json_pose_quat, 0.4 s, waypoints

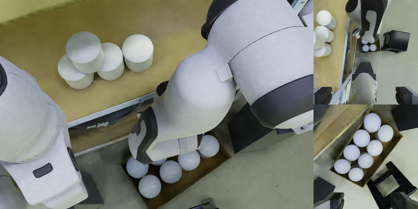R 33 -11 411, -26 7 -96, -64 -76 12, 57. L 8 211 905, 2 1 -100, -99 -13 -2, 78. Camera -130 93 1409, 28 -10 -95, -34 -94 0
{"right": {"position": [0.033, -0.011, 0.411], "rotation": [0.016, 0.927, -0.349, -0.136], "gripper": 0.057}, "left": {"position": [0.008, 0.211, 0.905], "rotation": [0.012, -0.752, 0.658, -0.005], "gripper": 0.078}}

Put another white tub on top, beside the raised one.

{"right": {"position": [0.034, -0.049, 0.317], "rotation": [0.028, 0.902, -0.401, -0.159], "gripper": 0.058}}
